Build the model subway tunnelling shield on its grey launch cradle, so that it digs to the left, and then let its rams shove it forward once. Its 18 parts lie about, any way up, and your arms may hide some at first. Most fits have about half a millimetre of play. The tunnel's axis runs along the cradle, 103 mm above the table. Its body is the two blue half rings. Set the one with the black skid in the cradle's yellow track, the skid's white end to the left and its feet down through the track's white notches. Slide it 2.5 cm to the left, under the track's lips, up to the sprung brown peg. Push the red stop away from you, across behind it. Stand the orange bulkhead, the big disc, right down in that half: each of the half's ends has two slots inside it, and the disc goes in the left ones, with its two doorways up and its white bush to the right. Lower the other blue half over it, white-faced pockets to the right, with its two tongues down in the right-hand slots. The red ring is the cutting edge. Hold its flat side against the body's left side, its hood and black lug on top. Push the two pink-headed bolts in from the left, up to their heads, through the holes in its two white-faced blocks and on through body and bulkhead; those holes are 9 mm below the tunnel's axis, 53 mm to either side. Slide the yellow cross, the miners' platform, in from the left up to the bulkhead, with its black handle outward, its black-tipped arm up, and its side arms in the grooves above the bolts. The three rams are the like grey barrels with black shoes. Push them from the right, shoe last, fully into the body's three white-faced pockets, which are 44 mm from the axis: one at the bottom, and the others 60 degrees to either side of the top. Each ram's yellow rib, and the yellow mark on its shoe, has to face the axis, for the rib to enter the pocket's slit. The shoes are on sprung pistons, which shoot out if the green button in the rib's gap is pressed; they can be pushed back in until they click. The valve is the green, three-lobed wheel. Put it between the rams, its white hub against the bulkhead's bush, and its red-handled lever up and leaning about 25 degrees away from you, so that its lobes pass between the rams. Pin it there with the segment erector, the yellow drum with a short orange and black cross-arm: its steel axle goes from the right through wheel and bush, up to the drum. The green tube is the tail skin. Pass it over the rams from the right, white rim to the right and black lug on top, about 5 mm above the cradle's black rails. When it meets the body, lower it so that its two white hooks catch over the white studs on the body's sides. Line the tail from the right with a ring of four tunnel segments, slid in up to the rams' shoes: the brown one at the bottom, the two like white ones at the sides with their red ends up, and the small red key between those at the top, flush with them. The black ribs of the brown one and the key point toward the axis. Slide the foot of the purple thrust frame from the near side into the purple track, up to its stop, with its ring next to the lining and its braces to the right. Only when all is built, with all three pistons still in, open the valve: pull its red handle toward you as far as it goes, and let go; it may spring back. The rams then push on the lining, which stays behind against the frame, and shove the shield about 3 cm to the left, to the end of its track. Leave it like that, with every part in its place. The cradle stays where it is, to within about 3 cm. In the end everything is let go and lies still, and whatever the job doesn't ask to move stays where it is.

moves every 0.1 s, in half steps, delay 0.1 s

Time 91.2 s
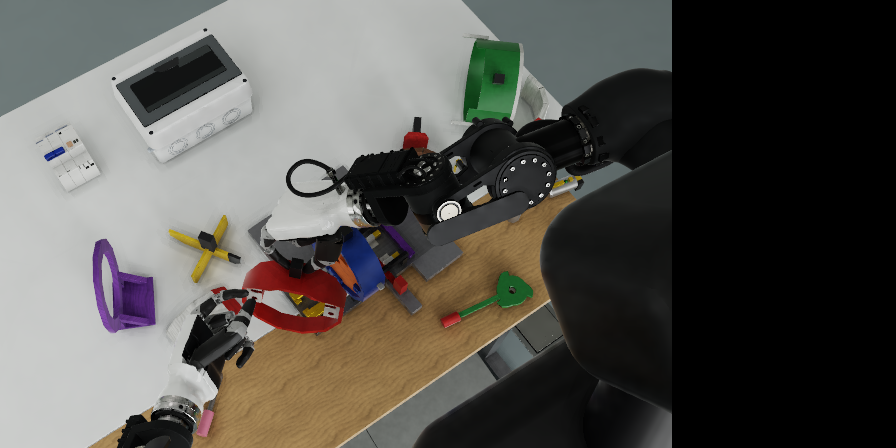C565 R488733343483571431402492516014e579678364 L471734329556462573457562565019e442673234

R503556527491534495490 L412486469501488564500e509458452
R513552530494526494490 L412486469499490564500e512462454
R523542529496518495490 L413492463495490562500
R528532527499510497490 L415490464494490563500
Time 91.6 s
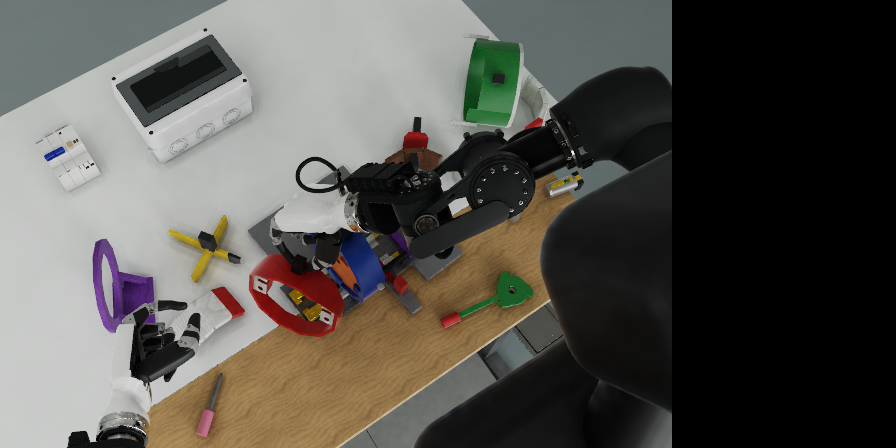C565 R489744348470567432408498539014e575673362 L451731323563489577430535562019e444664226

R518516517e503476502 L417486467494494563500
R508506507e491466495 L418484470493496562500
R499496502 L417486472490498563500
L419486473490498563500
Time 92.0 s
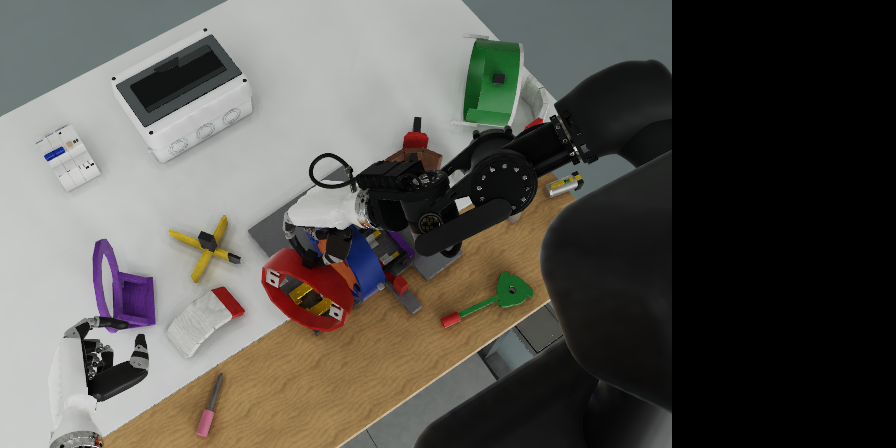C565 R492747351468567433409499542014e575671363 L434729316558522579419503559019e446658221

L424488476492498560500
Re487470490 L431488480493500553500
Re484464488 L439488482492500546500
R498496503 L443488484493500542500
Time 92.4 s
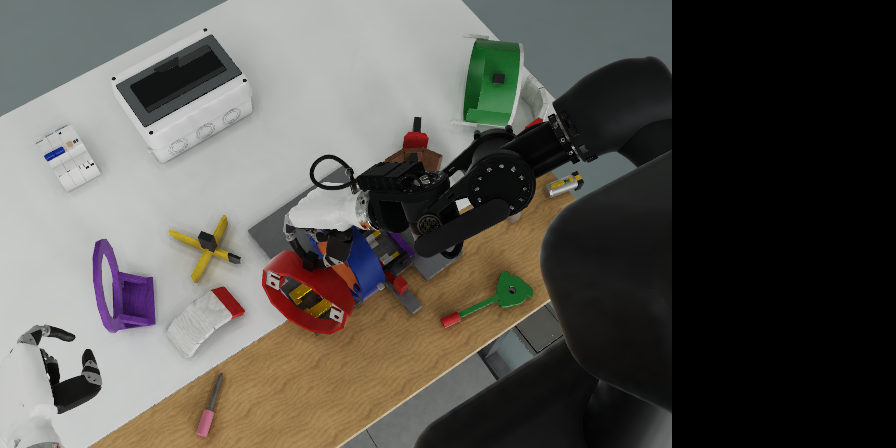C565 R492747350468567432409499542014e574668362 L419725311544548576425474560019e447656220

L451490486494498536500
L457490487494498531500
Re490476490 L477494492496500516500
Re490476490 L490494497
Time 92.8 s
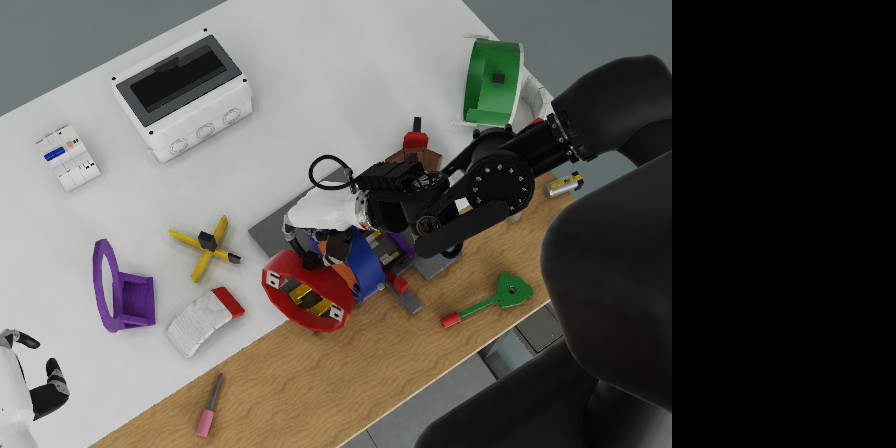C565 R492747350469567433409499541014e573667361 L410722309531560574433459562019e447655219

R498496503
hold
hold
hold
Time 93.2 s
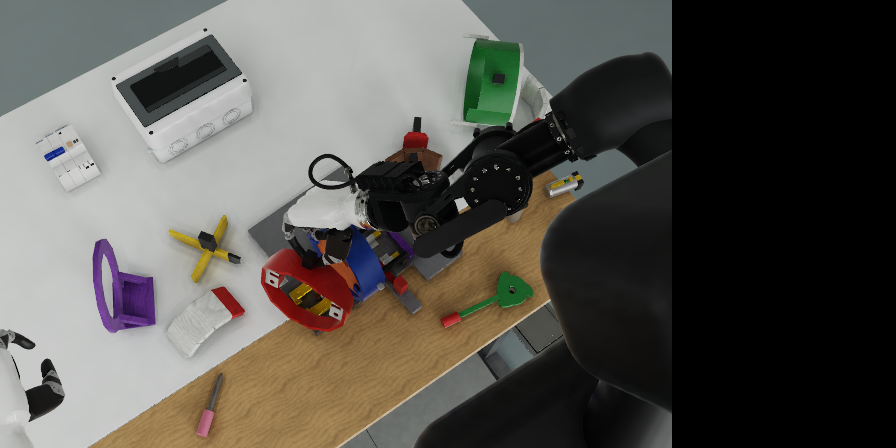C565 R492747351469567433409499541014e572664360 L409722309531560573433459562019e448655219

hold
hold
hold
hold
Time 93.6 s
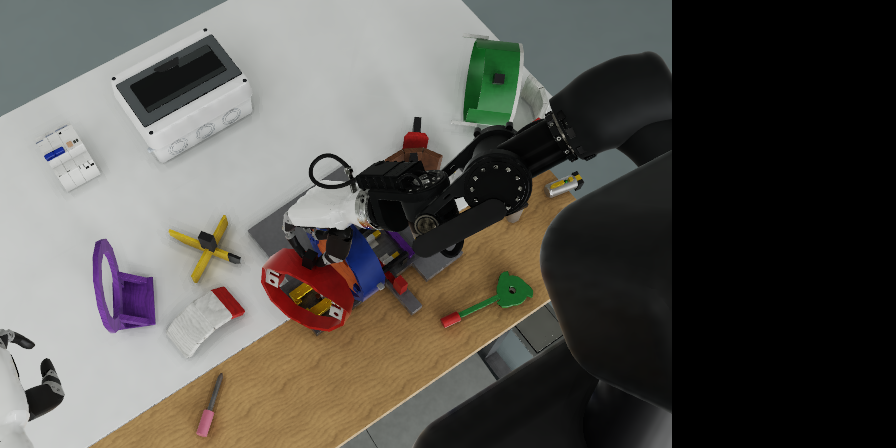C565 R492747351469567433409499541014e572664360 L409722309531561573433459562019e448655219

R500500500504504497490
R500498500508510493490
R500498500511512492490
R498498499511510492490e462470465
R498500499511510492490e459466459
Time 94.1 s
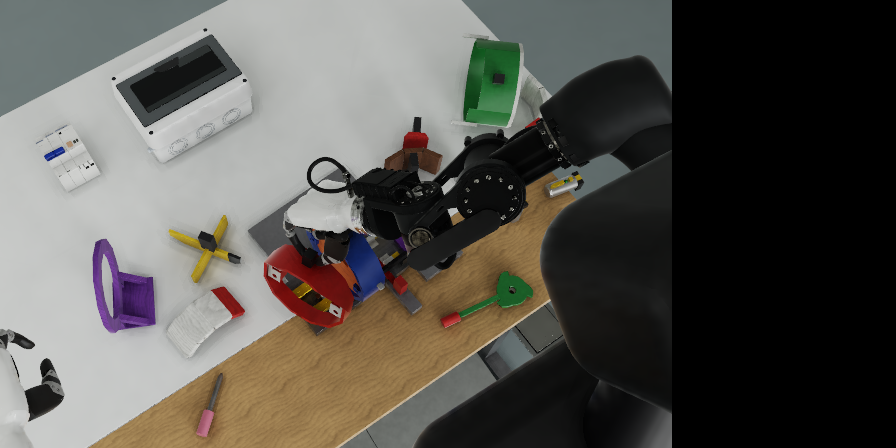C565 R492747351467572439412500548014e568662357 L409722309531561573433459562019e448655219

R495494502515510494490
R498496499513512493490
R500498500512512491490
R499498502514510492490
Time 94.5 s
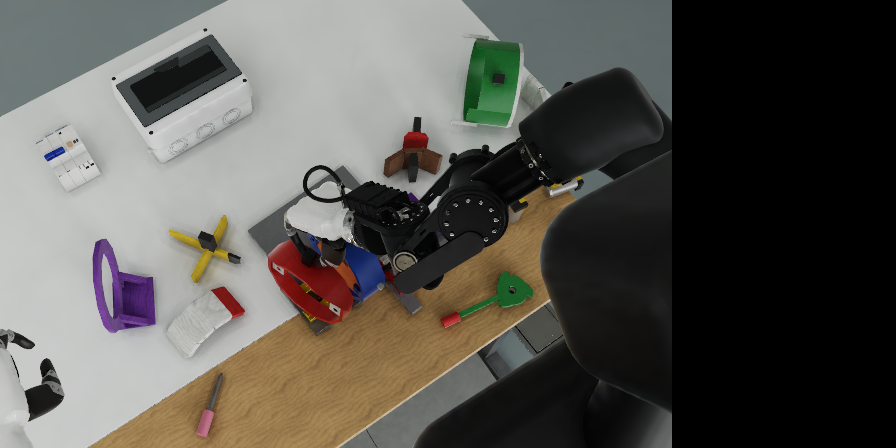C565 R492747351465578448417501556014e562658350 L409722309531561573433459562019e448655219

R497496501508502498490
R500498500
hold
hold
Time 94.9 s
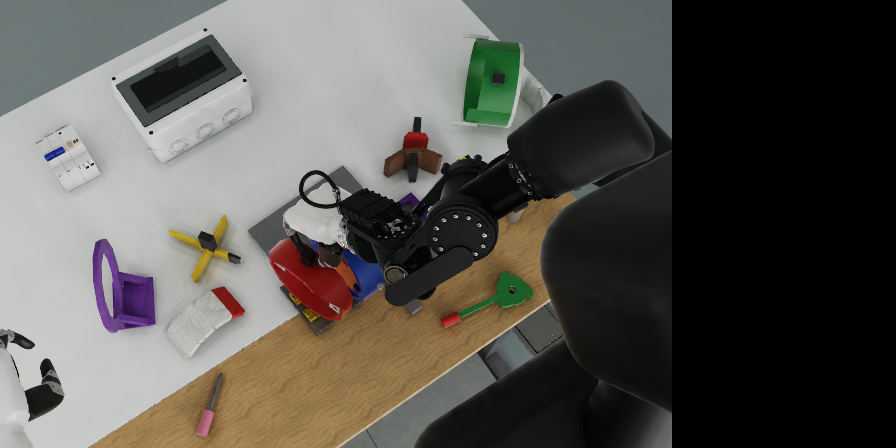C565 R492746351466581452418500557014e558655345 L409722309531561573433459562019e448655219

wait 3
R505502503501506498490
R509502508500508500490
R506502506
hold
hold
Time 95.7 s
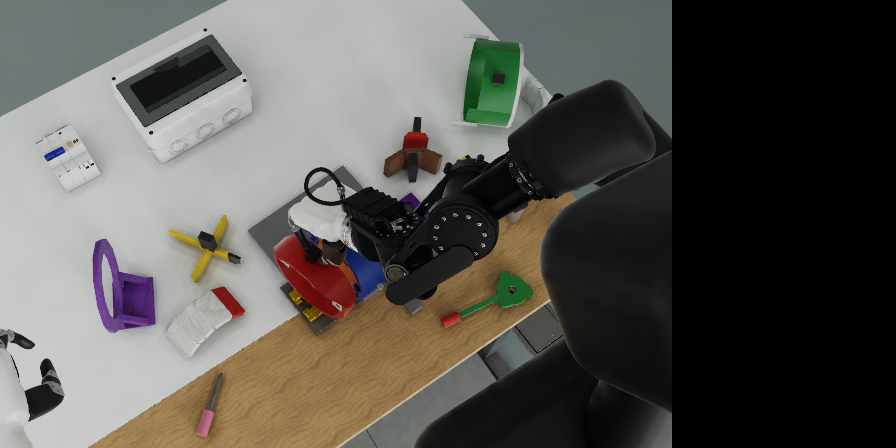C565 R493747352464581453420500560014e558655345 L409722309531561573433459562019e448655219

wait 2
R502502501501504498490
R507502504500504500490
R505500503
hold
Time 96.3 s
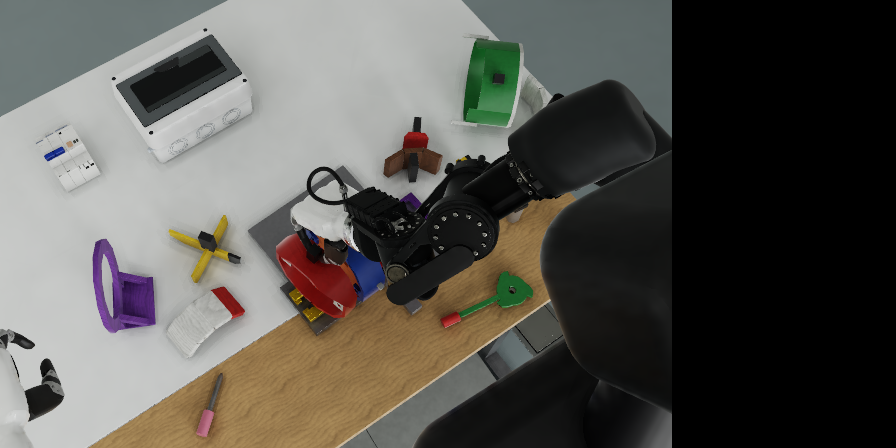C565 R494747352464581453421500561014e558655345 L409722309531561573433459562019e448655219

hold
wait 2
R503502504501506498490
R506502506500506500490
R503500504
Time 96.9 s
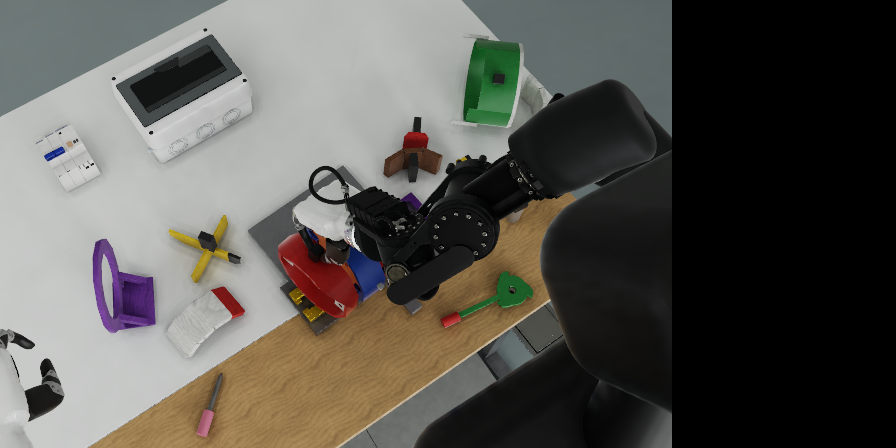C565 R494747353463580454422500563014e558654345 L409722309531561573433459562019e448655219

hold
hold
hold
L514514508498502495486
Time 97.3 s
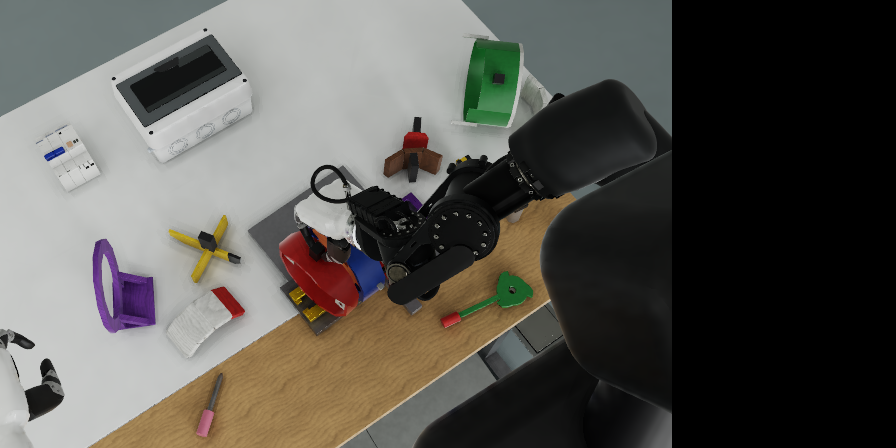C565 R495747353462581454423500563014e558654345 L409722309531561573433459562019e447655219

L529526518497506489486
L551544528495512484495
L561552534496514479505
L578568537496512475500
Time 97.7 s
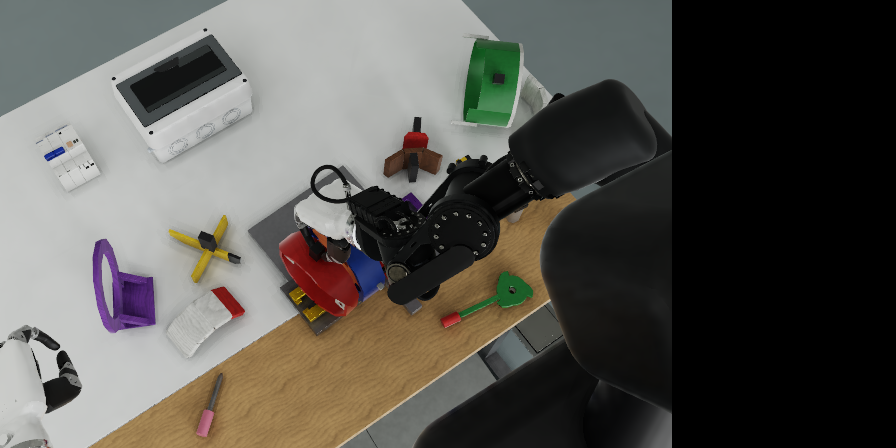C565 R495747353462581454423500563014e558654345 L415728312539559570433466566004e446658222

L590578539497512473500
L603586542503508474500
L606588544509504475500e494596536
L615594539509502475500e505614528
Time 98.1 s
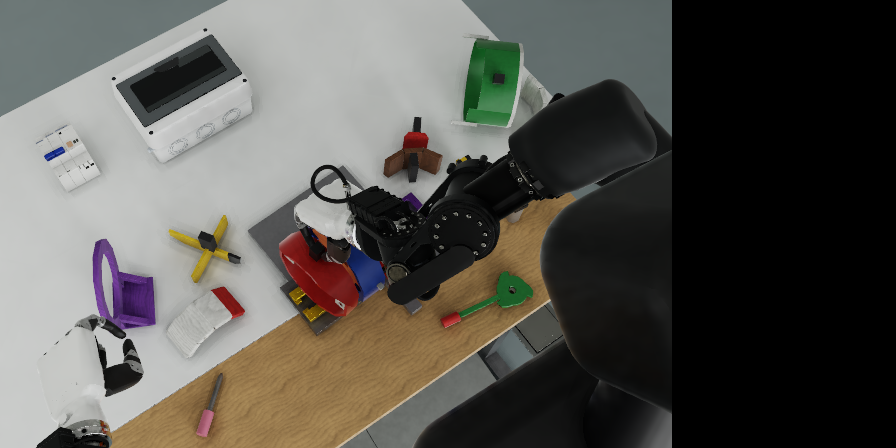C565 R495747353462581454423500563014e558654345 L432742321552551569432475569004e444668229

L618606523507498476500
L622598525508498477500
L624598524508496477500
L617604524504494477500
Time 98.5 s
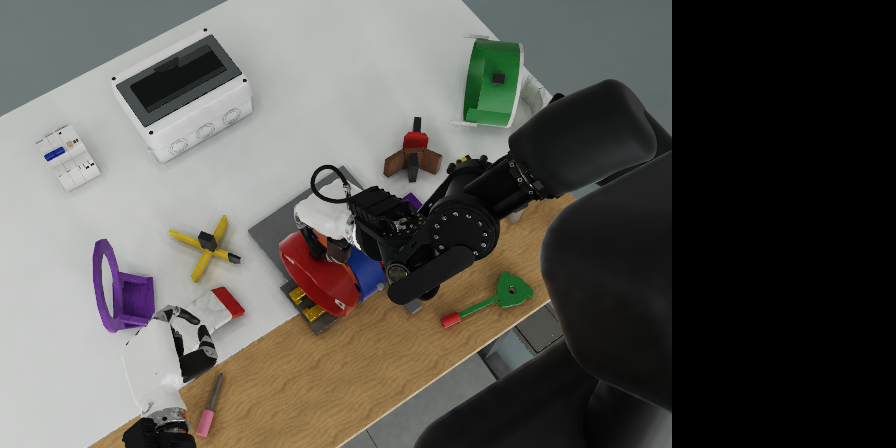C565 R495747353462581454423500563014e558654345 L452758329557538573429478567004e448692233

L610602532503496479500
L589588541501498482500
L575576547500502484500
L562556549501504487500e572562536
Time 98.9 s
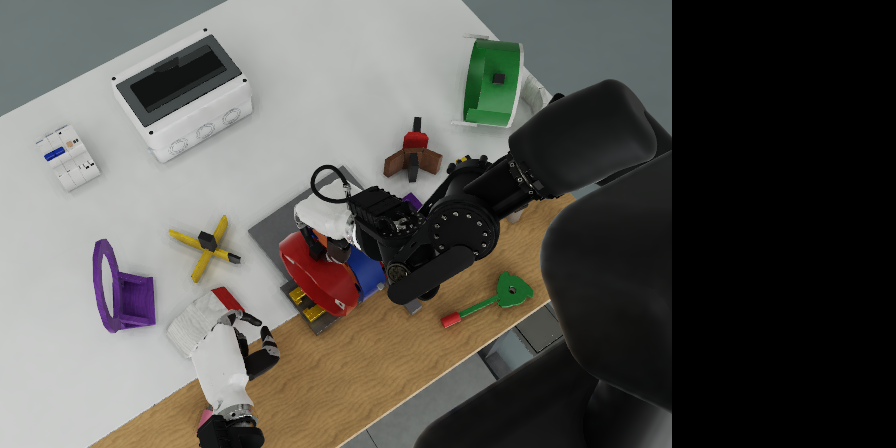C565 R495747353462581454423500563014e558654345 L471778335560531574426486565004e462713237

L556540552500504491500e571552533
L558534535498502492500
L553518532501502494500
L528504523
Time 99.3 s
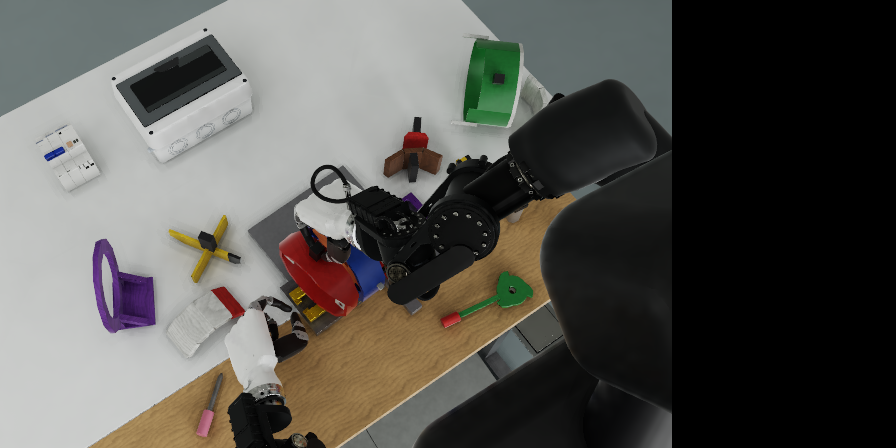C565 R495747353462581454423500563014e558654345 L480786344563528573427490567004e473721244

L512498511
L503498504
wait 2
R500500500500500500505 L508498507
L513496510
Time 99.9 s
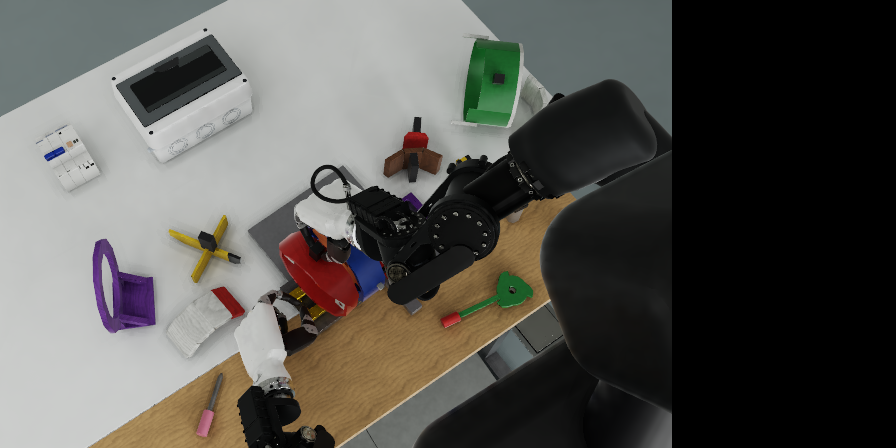C565 R495747353462581454423500563014e558654345 L483786346563527573427490567004e475722246

L515498511
L513498510
L511500509e521510496
R500500500496500503500 L508500507e525512493
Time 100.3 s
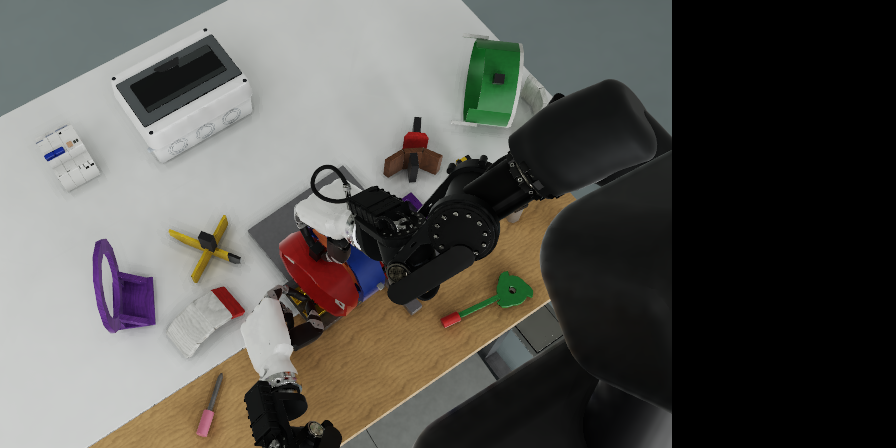C565 R495747353462581454423500563014e558654345 L485785348563527573427489567004e476723247

R500500500494500506500 L514508499
R498500499493500508500e504490500 L513508498
R496498500493500508500e504488497 L509506500
R497496501493498508500 L511504501
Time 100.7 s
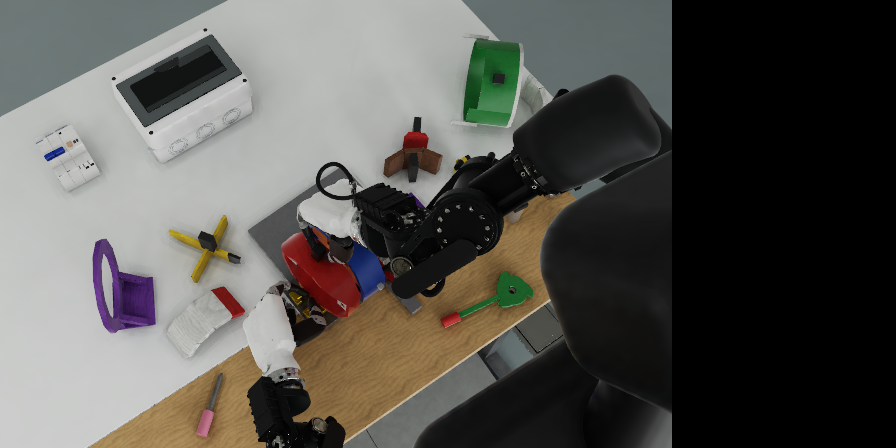C565 R495747353460577451423500564014e559654346 L486785349563527573427490567004e479724247

R497496501493498508500 L510504503
R496498503493500508500 L508504502e517508494
R494498499492500509500 L508504502e520508493
R497500496491500509500 L514506499
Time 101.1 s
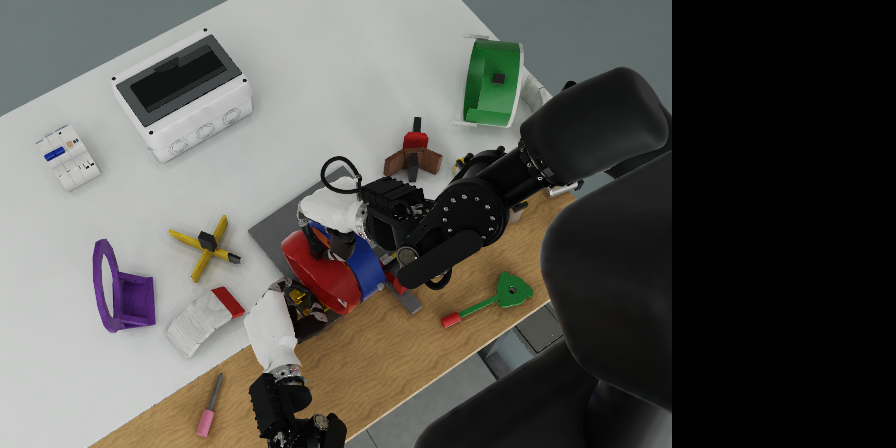C565 R495747354456573448423499564014e561653348 L486785350563527573427489567004e480725247

R499498497493500508500e508498507 L513504501
R498498499496500507500e503496502 L509502500
L507502499
R497498501 L505502498
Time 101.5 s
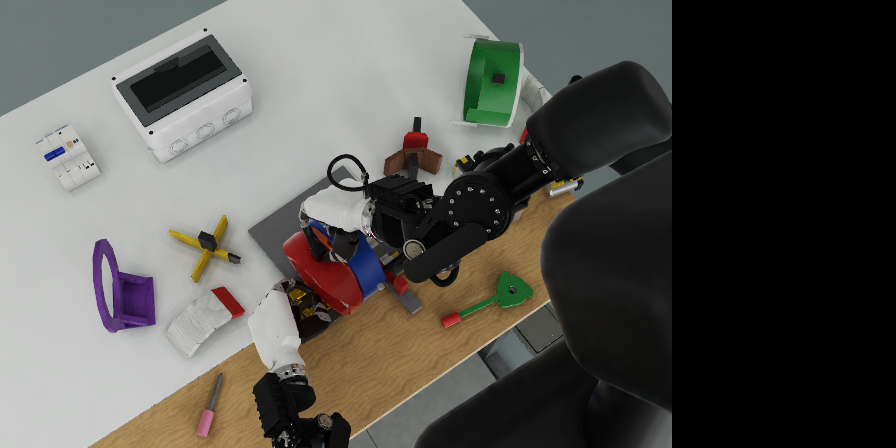C565 R495747353453570445423498564014e563653349 L487785350563527573426490567004e482725247

R497498501 L505502498
R497498501 L505502498
L505502498
L504502497
hold
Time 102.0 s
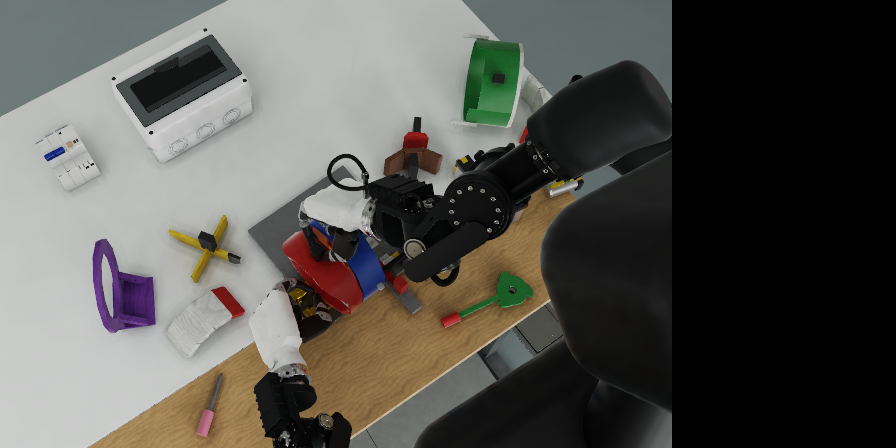C565 R495747353453569445423498564014e563653349 L488785350563527573427490567004e482725247

hold
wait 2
R498500499500500500490 L492500493
R498500499 L484498488
R502500501500504500490 L477498485
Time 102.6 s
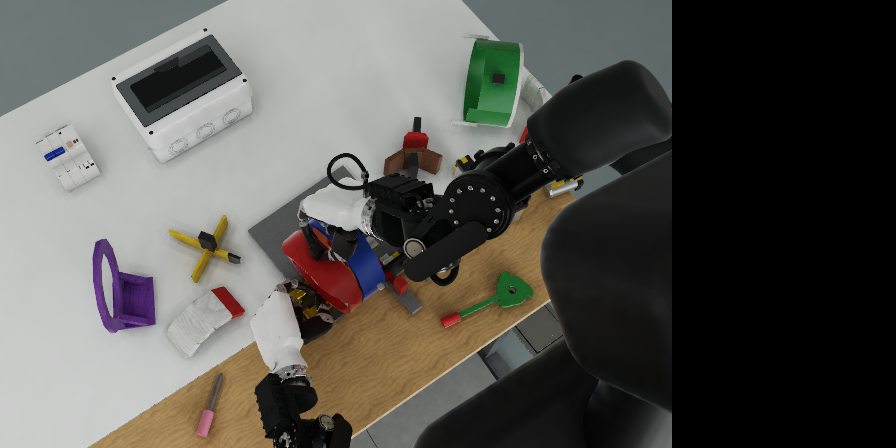C565 R495747353452569445423498564014e563653349 L488786350564527572427491568004e482725246

R504504500503508499490 L473494487
R505506498503510499490 L474494485
R505506496502510501490 L473492487
R505506498502510501490 L480496491
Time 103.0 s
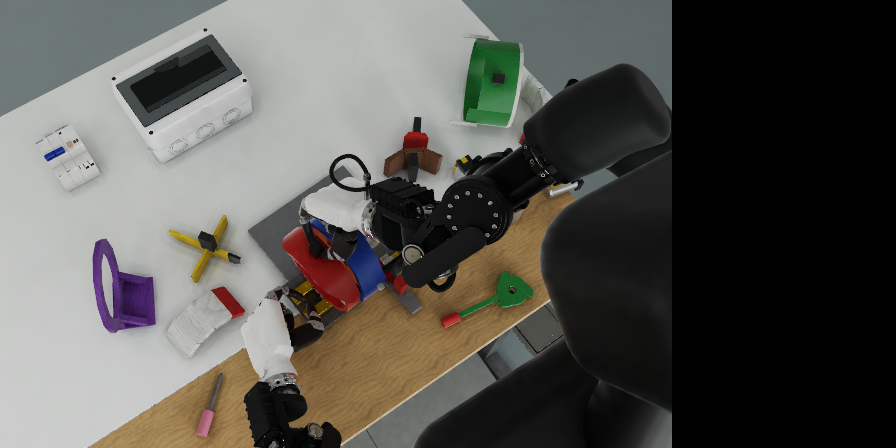C565 R495747354448569450427495568014e562654348 L485785347564527572427491568004e480725243

R505506498503510499490 L488496498e508502491
R504506497503506499490 L493496501e511504492
R502504497
R504504497 L501496503
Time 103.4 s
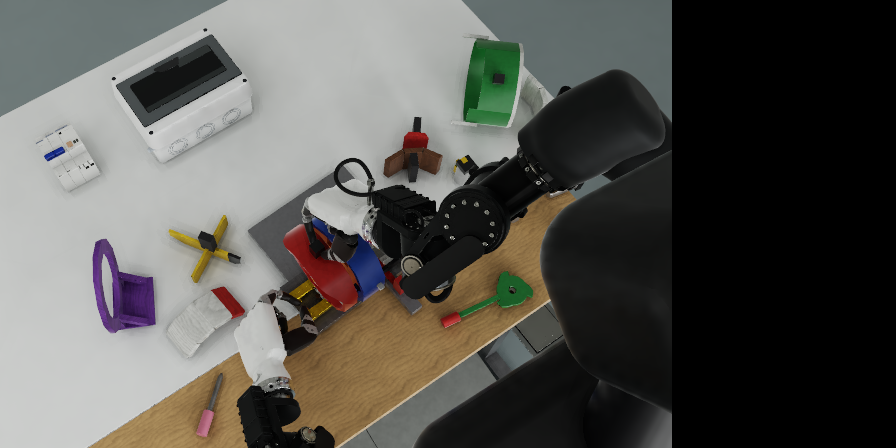C565 R495747354445570454431493572014e560654347 L483785345563527572427491568004e480725242

R504504497 L498494503
R504504497 L498494503
R504502497 L496496503
L496498503
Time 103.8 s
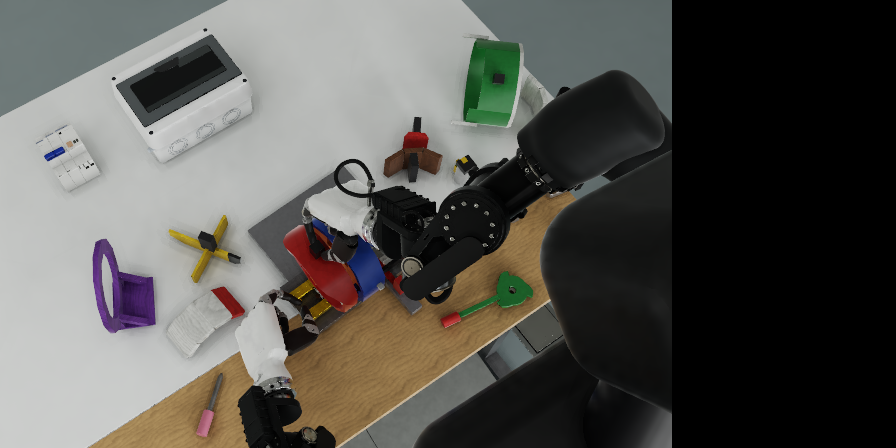C565 R495747354445570454431493572014e560654347 L483785346563527573427491567004e480725242

hold
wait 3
R503502504498502499490
R508502507
R507500508
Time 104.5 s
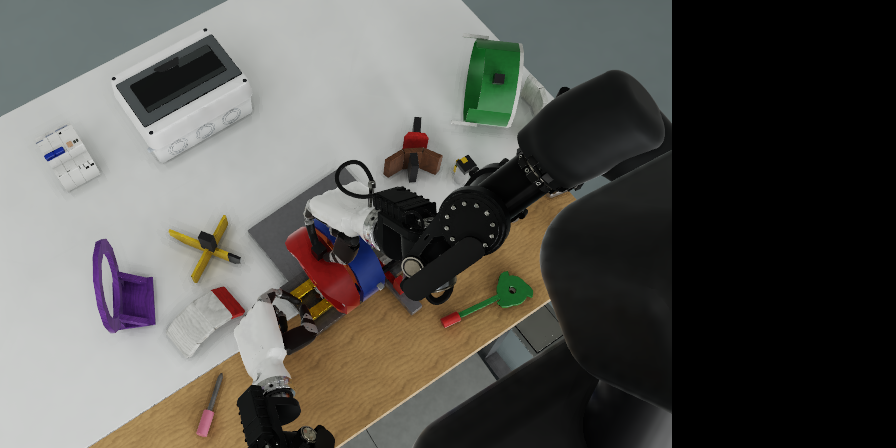C565 R496748354446570453431494572014e560654347 L483785346563527573427490567004e480725242

R505500507
R503500506
R506500506
R505500503
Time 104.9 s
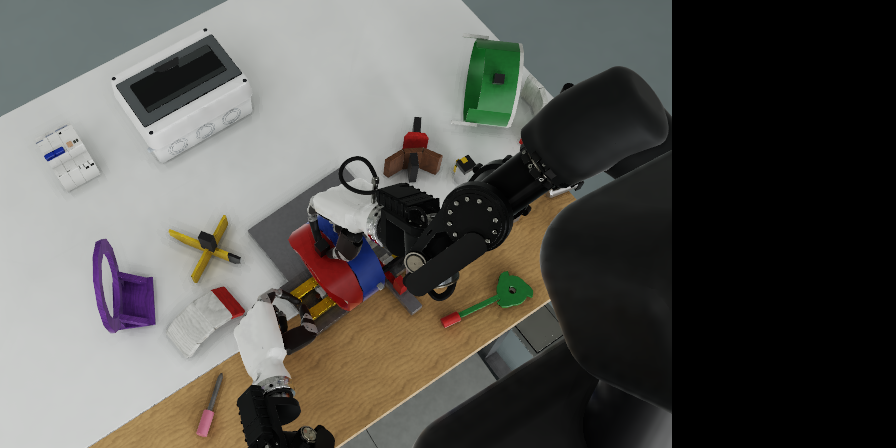C565 R497748355446570454431495573014e561654348 L483785346563527573427490567004e480725242

R503500504e497492494
Re497494494
hold
hold
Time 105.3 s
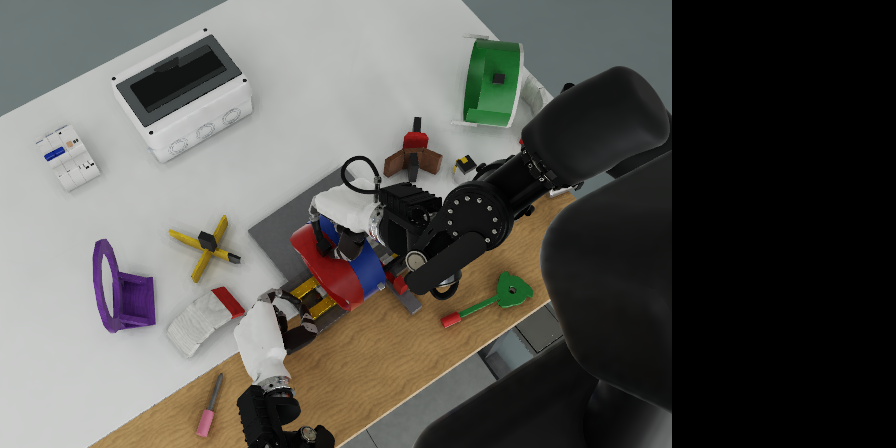C565 R497748355445570453431495572014e561653347 L483785346563527573427490567004e480725242

hold
hold
hold
L491484492498500499529
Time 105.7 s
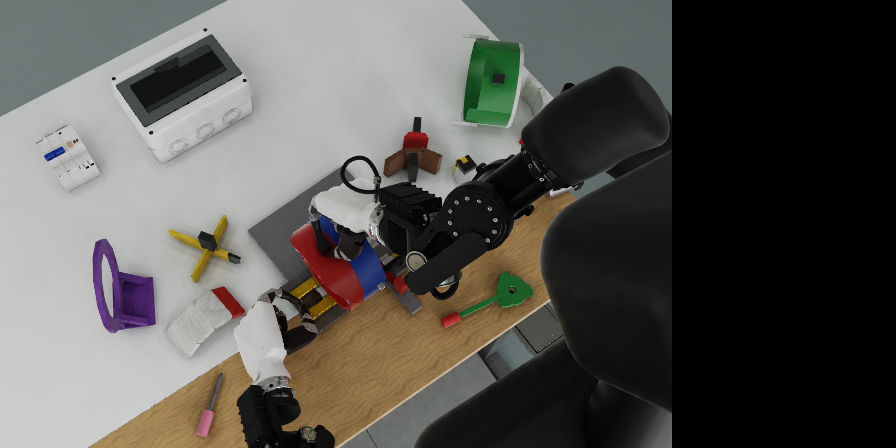C565 R497748355446570453431495572014e561653347 L483785346563527573427490567004e480725241

L479466484498500499529
L458458460498500503516
L445462442498502503500
L432482413492506507500
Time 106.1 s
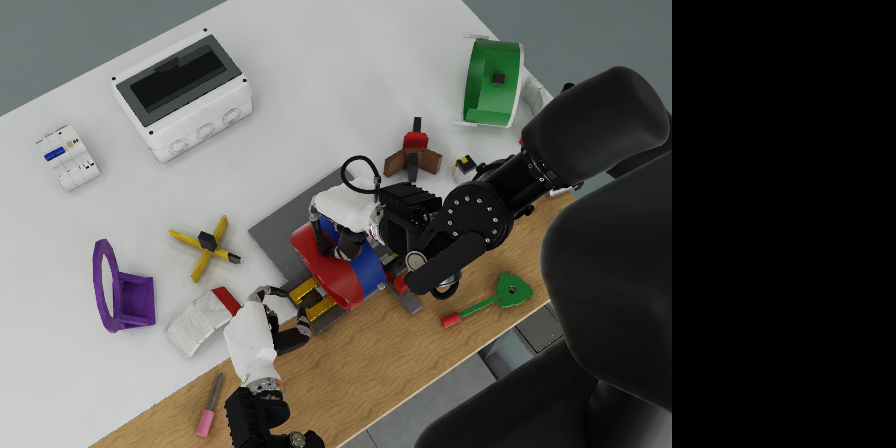C565 R497748355446570453431495572014e561653347 L479777342564526572427490568026e475721235

L426500394488510509500
L419512379483510514500e463440419
L418516372481510514500
L425518368481508514500
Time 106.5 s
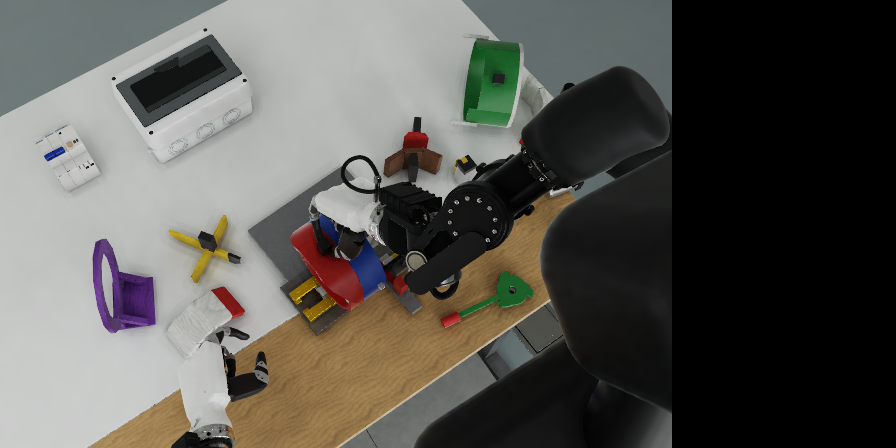C565 R497748355445570454431495572014e561653347 L464775323567535566433491573026e467711221

L422516369480506516500
L427514372478506515500
L430514376477504512500
L436512386477504512500
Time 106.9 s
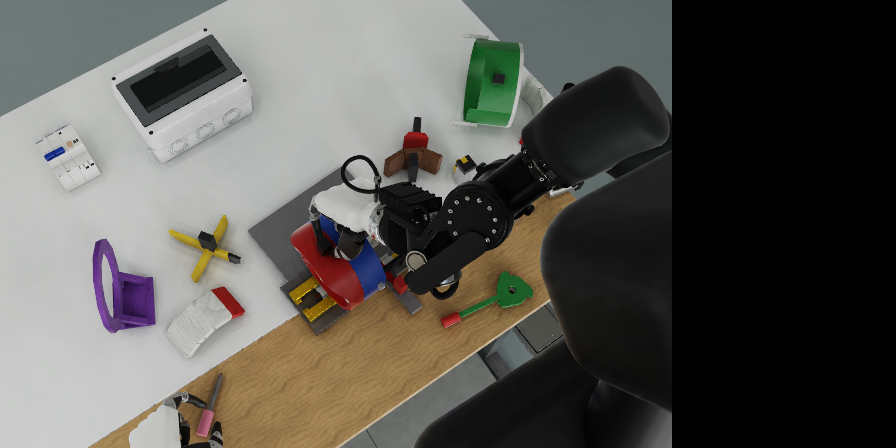C565 R497748355445570454431495572014e561653347 L450777300566549557437494578026e462698210

L442510394477506512500
L453514412478508511500
L459520422479508509500
L481532453485504506500
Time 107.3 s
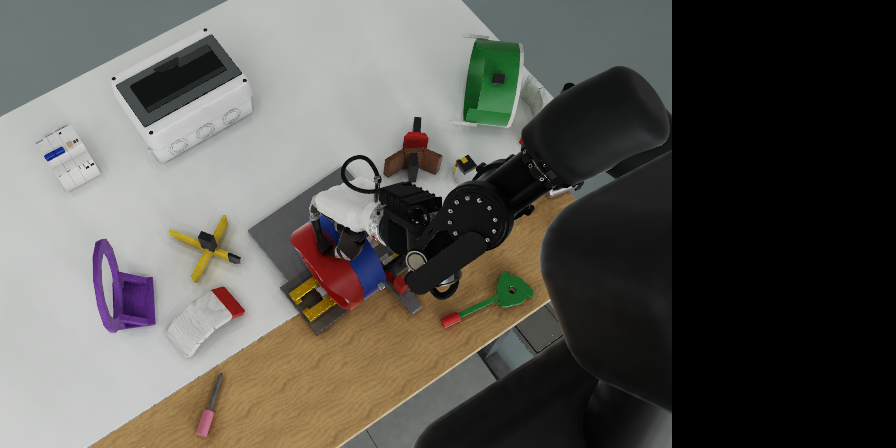C565 R497748355445570454431495572014e561653348 L440779281564561546441501581026e459690206

L495542476491500504500
L505526496
L501508503
hold
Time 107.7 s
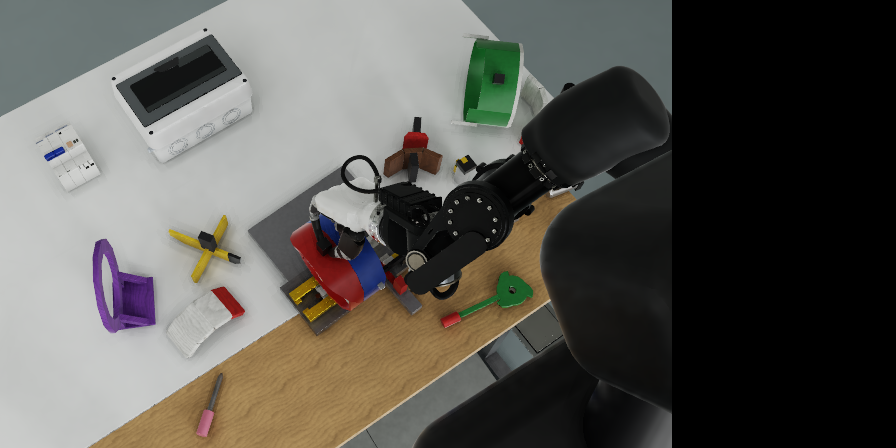C565 R497748355445570454431495572014e561653348 L438784276564565542442504581026e459691207

hold
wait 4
L503514502
L509526505500502500500
L513532510
